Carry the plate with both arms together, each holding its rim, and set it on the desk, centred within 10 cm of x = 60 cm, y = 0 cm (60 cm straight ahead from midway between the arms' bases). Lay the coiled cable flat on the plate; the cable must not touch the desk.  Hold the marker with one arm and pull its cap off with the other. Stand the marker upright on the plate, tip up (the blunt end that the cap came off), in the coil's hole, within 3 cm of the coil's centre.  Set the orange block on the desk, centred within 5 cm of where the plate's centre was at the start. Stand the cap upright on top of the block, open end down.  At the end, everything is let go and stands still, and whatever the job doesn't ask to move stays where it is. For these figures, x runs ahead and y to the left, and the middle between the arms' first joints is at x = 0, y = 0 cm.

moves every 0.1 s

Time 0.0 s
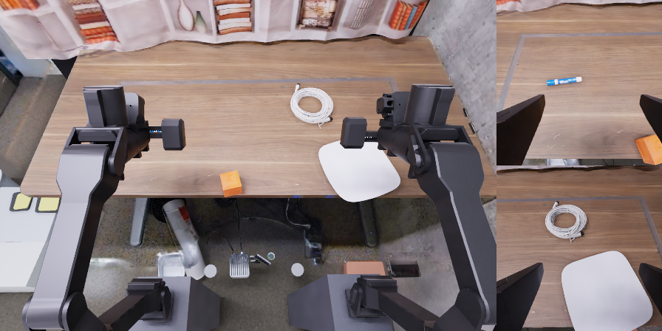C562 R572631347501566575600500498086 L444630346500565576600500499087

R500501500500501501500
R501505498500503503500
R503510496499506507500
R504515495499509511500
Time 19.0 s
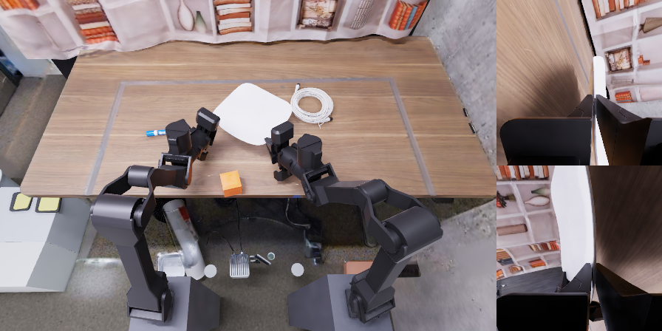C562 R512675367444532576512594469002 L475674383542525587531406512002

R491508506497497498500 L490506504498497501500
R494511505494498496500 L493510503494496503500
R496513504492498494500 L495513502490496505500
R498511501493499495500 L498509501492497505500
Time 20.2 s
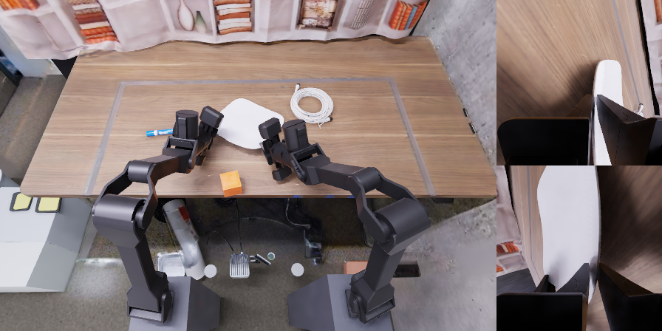C562 R509686368448559562529580448005 L472686384526557578543421543003

R501511499495500496500 L500506500494498503500
R501511498495499496505 L501506500495499503500
R501510498495499496500 L501506500495499503500
R501510498495500496500 L501506500496499502500
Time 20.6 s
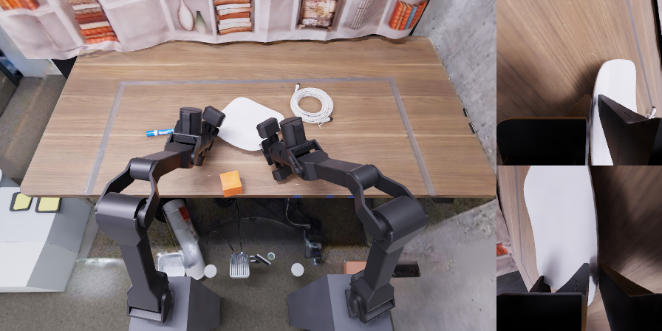C562 R509688368450564558533576444005 L471688384522563574545426550005

R501511498495500497500 L501505500496499502505
R501509498496500497500 L501504500497500501500
R500508498497500497500 L501503500497500502500
R501509498497500497500 L501504500497499502500
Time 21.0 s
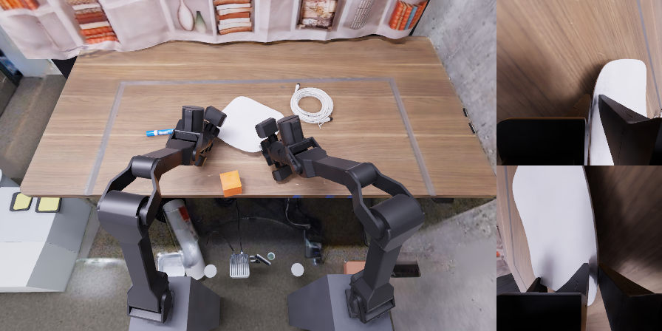C562 R509690368453568556535573441006 L471690384520567572546429553006

R501510499496500497500 L501506499496499502500
R501509499496499497500 L500505500496499502500
R501509498495499497500 L501505500496499502500
R501509497495500497500 L501505500496499502505
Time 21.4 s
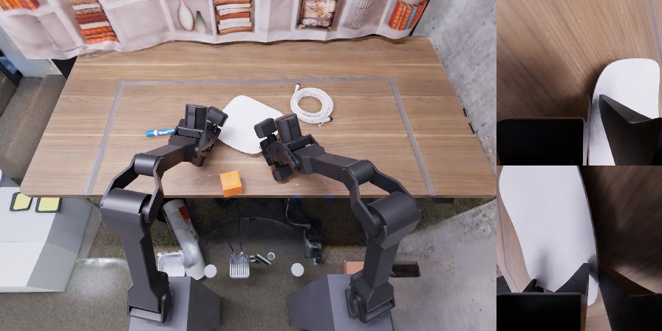C562 R510692368454572553538569438006 L471691383517571568548434558007

R501510497496500497500 L501505500496499502500
R501509498496500497500 L501505499496499502500
R500507498497499498500 L501502500
R500504498 L501503499
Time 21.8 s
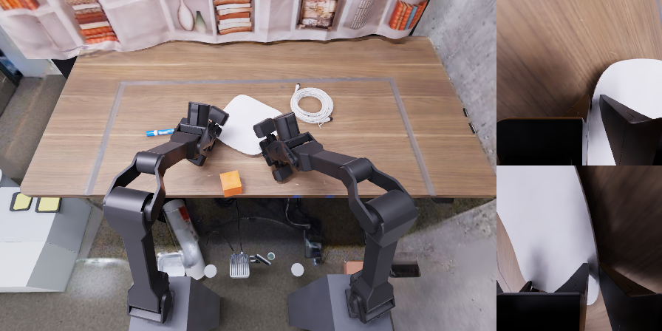C562 R510693368456574551539566436007 L471692384515574566548437560007

R501505497 L500502500
R501505497 L501503499
R500506497499500499505
R501505498 L501502499
R500503498 L500502499
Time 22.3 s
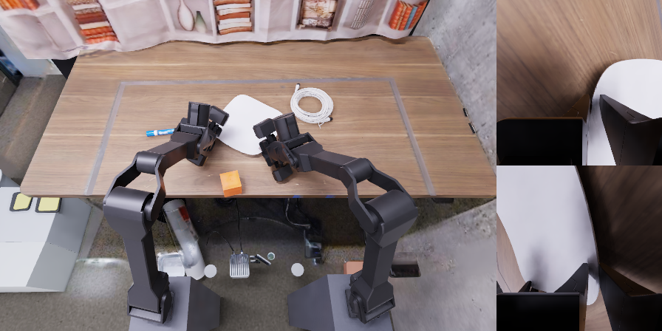C562 R510693368457574551539567437007 L471692384515574566548437560007

R501502499
R500502499
R501502499
hold
R500502499
R500503499
R501502500
R501502499
R500502499
R500502499
R500502499
R500502499499500500517 L500500500500501500517
R500502499499500500517 L500500501500500500517
R500502500500500500510 L500500500500500500511
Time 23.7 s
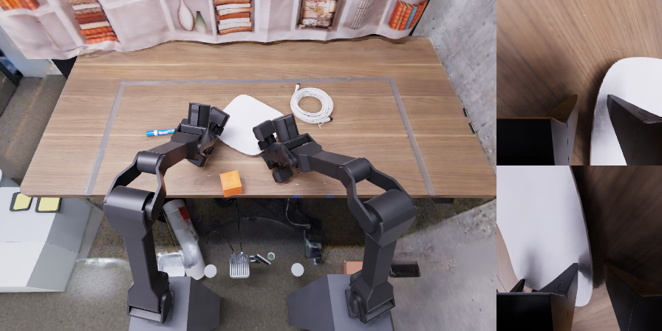C562 R510694367457575550540565436024 L472693383515574565548437561025

L499497501
L498498501
L500498501
hold
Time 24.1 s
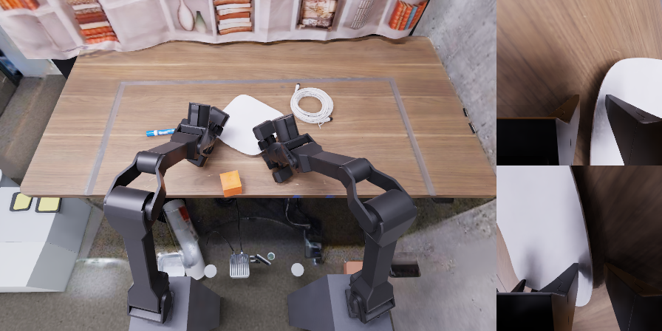C562 R510694367457575550540565436023 L472693383515574565548437561023

R503494498 L499495497
R505490495 L499490493
R504491497 L498493495
R504489498 L498493495
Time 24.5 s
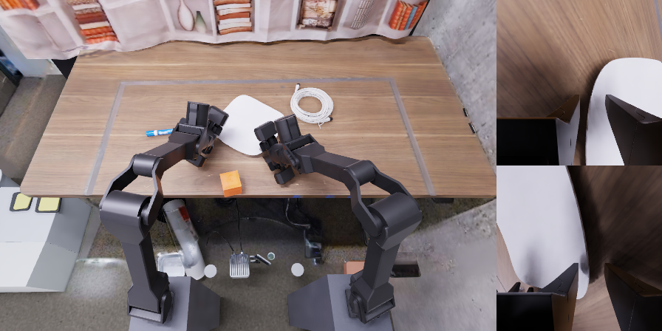C562 R511693365457576549541564435023 L471690382515574565548437561023

R505486497 L497490493
R504483497 L497488493
R503482498 L498487495
R501482500 L499486497
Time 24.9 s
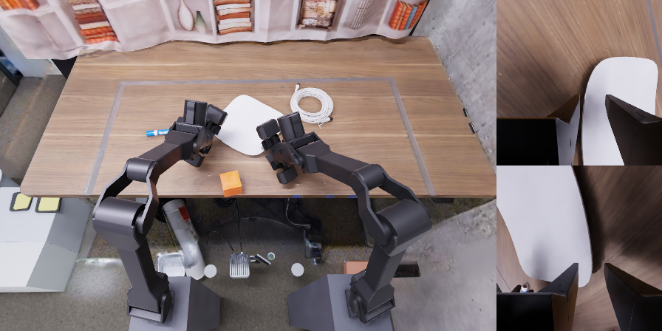C562 R512688364457576549541564435023 L471685379515574565548437561023

R501481501 L499485499
R501486502 L500490501
R500492502 L500497501
R500496502
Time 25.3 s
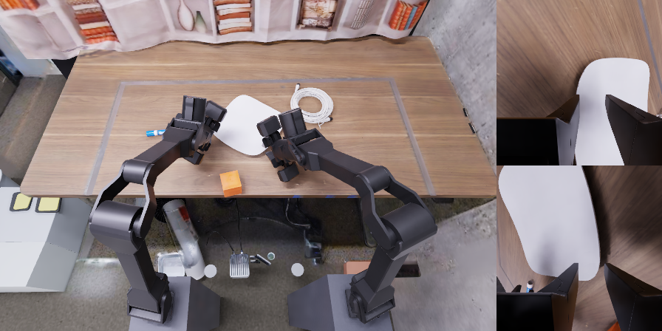C562 R513685363457576549541564435023 L471682379515574565548437561023

R500496502
R500497502
R500497502
R500496502
R500498501
hold
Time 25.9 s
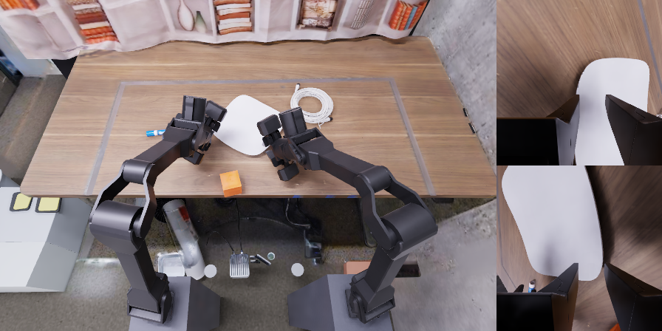C562 R513684364457576549540565436023 L471682379515574565548437561023

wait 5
L498500501
L492501504497498499500
L485504509493496497500
L479504513491494496500
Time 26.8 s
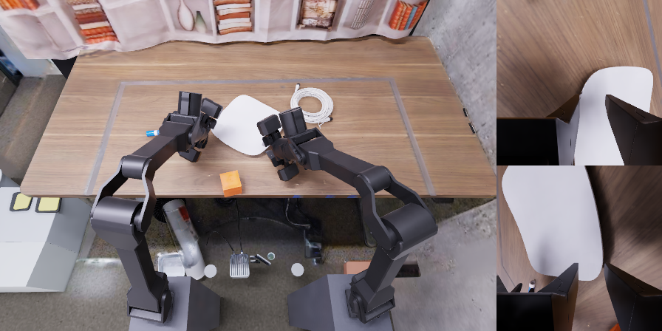C562 R513684364457576549540565436023 L467683382515577562545439566023

L472507514488492495500
L466507514486490493500
L462506512485489492500
L460506509484488491500
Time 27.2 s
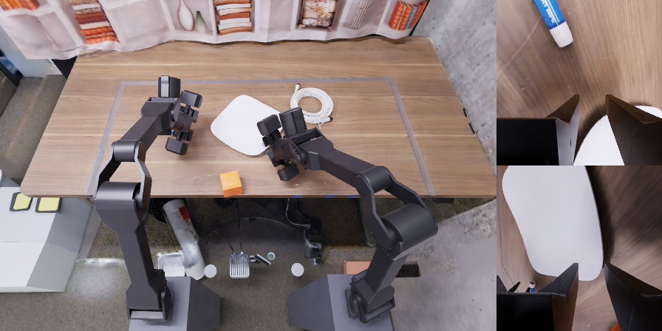C562 R513684364457576549540565436023 L453685386515586548528450582023

L457505506484487490500
L457504502484486489500
L459503498485487490500
L463503495487488490500
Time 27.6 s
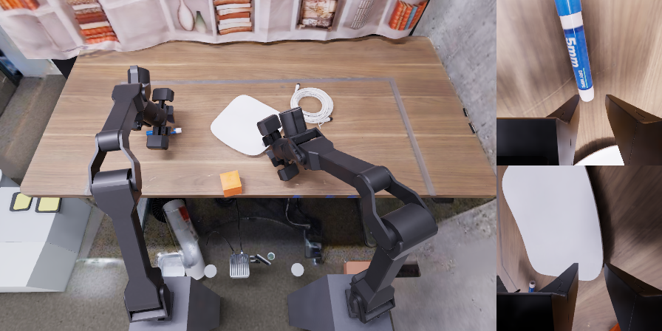C562 R513684364457576549540565436023 L436687386520592532505466594023

L468502493488489491500
L473501493490490492500
L482500494493492494500
L489500496496495496500
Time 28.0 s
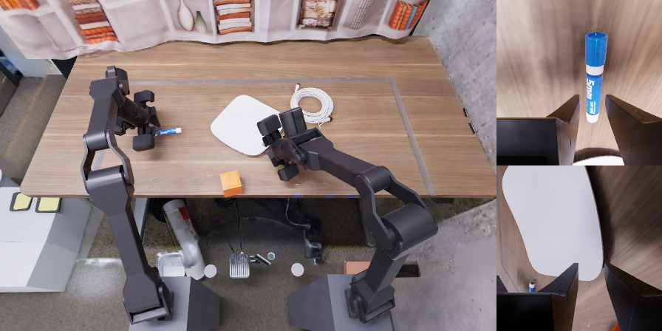C562 R513684364457576549540565436023 L427687383526593524489478597023

L497500499
hold
hold
hold
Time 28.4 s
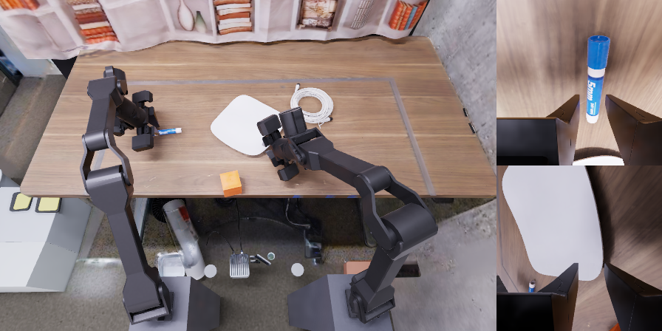C562 R513684364457576549540565436023 L426687383527593524488479597023

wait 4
R502500503501500499500
R508500511502499495500
R517499522504499490500
R526499531506498485500
R534499538507498481500
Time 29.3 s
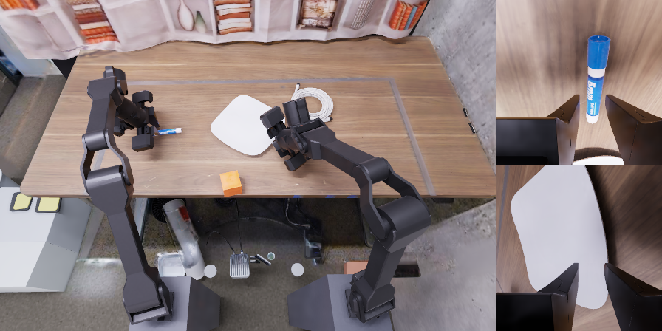C562 R520683374467578553551562441023 L426687383527593524488479597023

R542499542507497478500
R548499542506496476500
R554499541504496474500
R556499538502496473500
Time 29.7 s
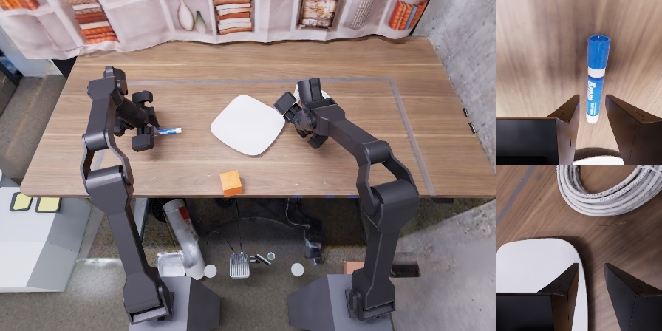C562 R539683391489581558573546450023 L426687383527593524488479597023

R558499533500496474500
R555499527498495476500
R551500521497496479500
R542500516497496482500
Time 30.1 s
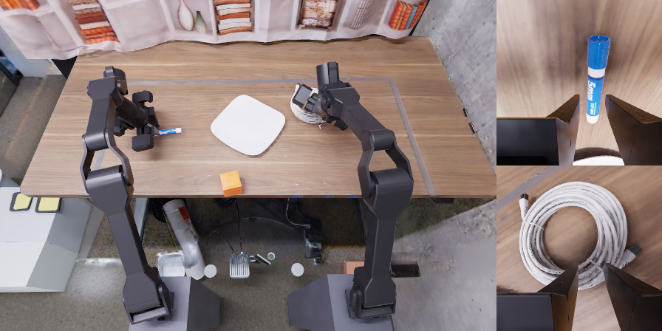C562 R561683402511582556587519455023 L426687383527593524488479597023

R533501510497497486500
R520501506498498492500
R508500502499500497500
hold
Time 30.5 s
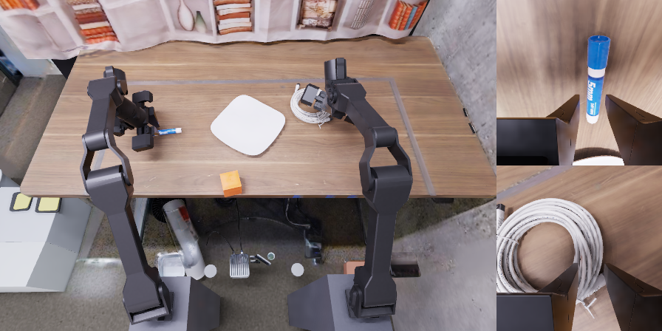C562 R567683404517582555590510457023 L426687383527593524488479597023

hold
R502501499
hold
hold
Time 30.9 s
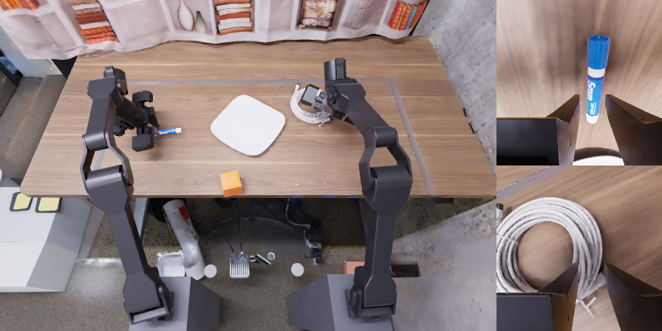C562 R568683404518582554590510457023 L426687383527593524488479597023

hold
hold
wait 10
R500504503500500500531
R501508505500500500531
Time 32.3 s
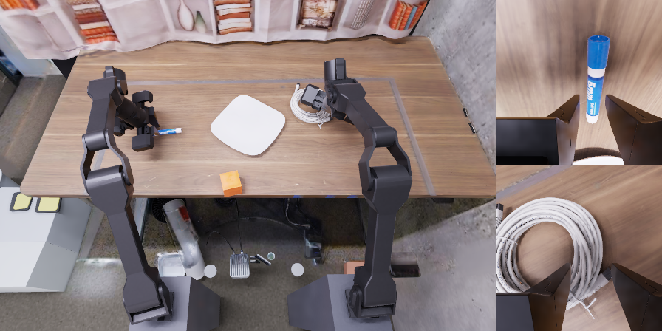C562 R568684404518582554590510457046 L426687383527593524488479597023

R502510506500500500518
R503508505
R502507505
R502508504
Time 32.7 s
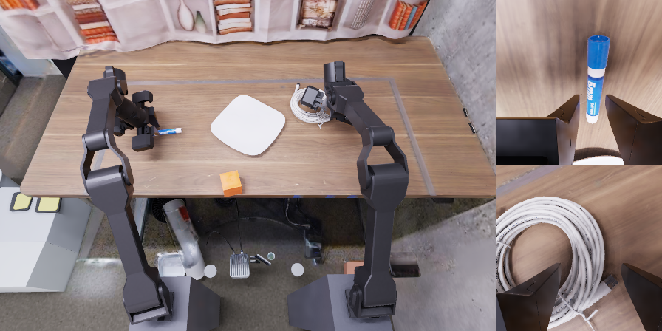C562 R569687406518582555589510456054 L426687383527593524488479597023

R501506504
R501506503
R502505503
R501504503
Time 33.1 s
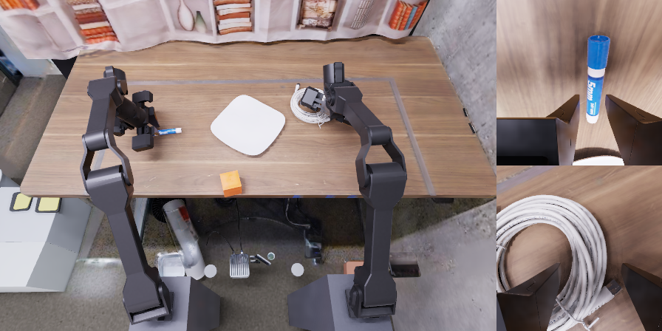C562 R569689407518582555589510456054 L426687383527593524488479597023

R501504503
R501505502
R501504502
R500504502
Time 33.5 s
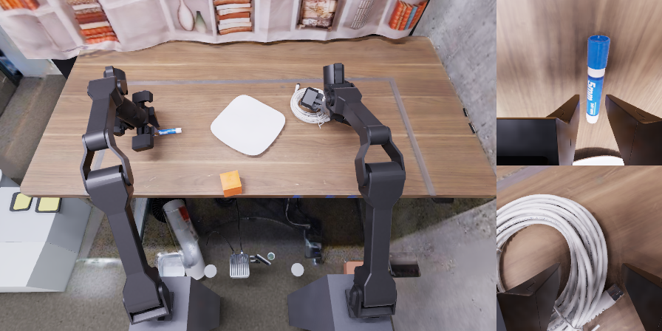C562 R569691408518582555589510456054 L426687383527593524488479597023

R501504503
R501504503
R501505502
R500505502
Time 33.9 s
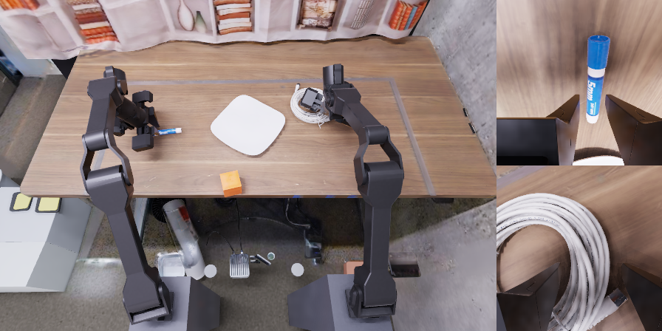C562 R569692409518582555589510456054 L426687383527593524488479597023

R501505502
R501505503
R501502502
hold
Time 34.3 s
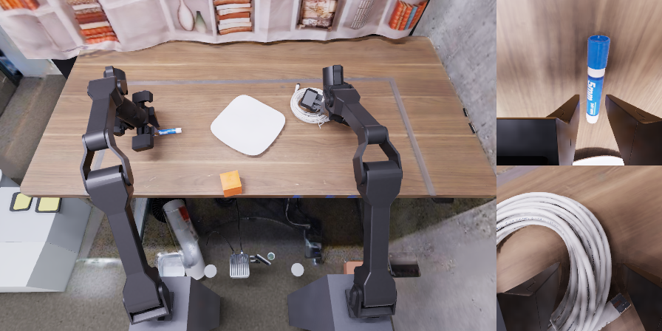C562 R570694410518582554589510456054 L426687383527593524488479597023

hold
hold
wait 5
R500500500500500500467
R499500500500500500467
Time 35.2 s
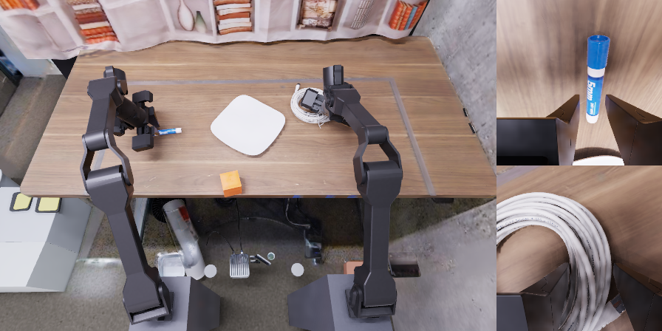C562 R570694410517582555590510457036 L426687383527593524488479597023

R500500500500500500482
R500501500500500500490
R500500500500500500490
R500500500500500500490
R499494500
